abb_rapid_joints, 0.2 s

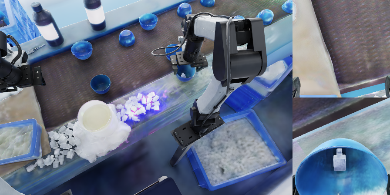R joints -22 88 53 -55 0 0, 227 -404 53, 0 0 -100, -38 -92 0, 98. L joints -17 112 100 -64 0 0, 413 183 139, 23 -7 -97, -29 -96 0, 97. Camera -121 -4 712, 42 -24 -87, -50 -87 0
T_ROB_R: MoveAbsJ [-22.4,87.6,53.2,-55.5,0.0,0.1], vmax, fine, tool0;
T_ROB_R: g_MoveTo 97.6;
T_ROB_L: MoveAbsJ [-17.0,112.2,100.3,-63.9,0.1,0.0], vmax, fine, tool0;
T_ROB_L: g_MoveTo 97.3;

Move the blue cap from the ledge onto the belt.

T_ROB_R: MoveAbsJ [-22.3,88.9,53.2,-54.8,0.0,-0.3], vmax, fine, tool0;
T_ROB_R: g_MoveTo 98.2;
T_ROB_L: g_MoveTo 97.9;
